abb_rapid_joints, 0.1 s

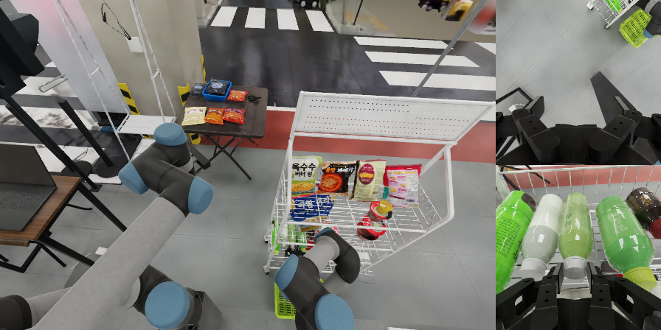R joints -226 36 89 -261 -52 -28, 429 -288 -473, 83 1 -56, -2 -100 -5, 29. L joints -204 -116 115 -89 -90 17, 334 243 306, 0 0 -100, -67 -74 0, 85. Camera -62 19 956, 65 3 -76, 7 -100 2
T_ROB_R: MoveAbsJ [-226.2,36.2,89.2,-260.7,-52.4,-27.6], vmax, fine, tool0;
T_ROB_R: g_MoveTo 29.4;
T_ROB_L: MoveAbsJ [-204.3,-115.8,115.0,-89.1,-90.4,17.4], vmax, fine, tool0;
T_ROB_L: g_MoveTo 85.0;

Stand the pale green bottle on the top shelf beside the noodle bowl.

T_ROB_R: MoveAbsJ [-226.7,35.8,90.2,-261.3,-52.0,-27.9], vmax, fine, tool0;
T_ROB_R: g_MoveTo 16.9;
